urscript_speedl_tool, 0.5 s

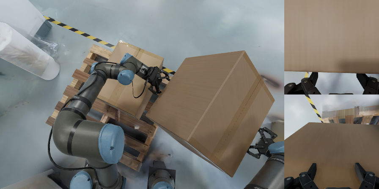R 472 826 -18, -63 48 61, -64 13 -76, 88. L 108 908 244, 79 42 -45, -51 5 -86, 88. Camera 1326, -5 97 22, 100 6 0

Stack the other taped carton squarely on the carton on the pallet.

speedl(in_tool([-0.029, -0.002, 0.022, 0.00, -0.01, -0.01]), a=5) # right
rq_move(0) # right
speedl(in_tool([-0.002, 0.003, -0.037, 0.02, -0.01, -0.02]), a=5) # left
rq_move(0) # left
